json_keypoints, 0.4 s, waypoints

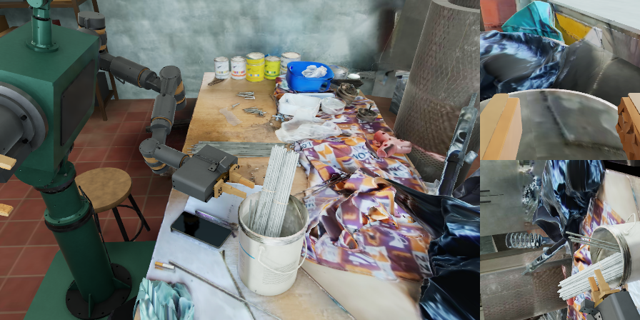R 182 -495 497, 92 0 -39, -39 -2 -92, 72. L 498 -247 272, 84 -53 -6, -53 -84 -4, 28. Camera 469 -833 772, 3 81 -58, 100 -3 0
{"right": {"points": [71.6, -495.1, 543.1, 200.0, -494.2, 539.1, 164.5, -495.9, 454.3]}, "left": {"points": [396.7, -183.3, 279.3, 485.2, -267.6, 271.3, 511.0, -226.7, 273.0]}}

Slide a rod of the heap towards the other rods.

{"right": {"points": [71.5, -495.0, 542.9, 199.8, -494.0, 538.5, 164.4, -495.7, 454.3]}, "left": {"points": [394.7, -182.2, 290.9, 483.0, -266.6, 283.1, 509.0, -225.6, 284.8]}}
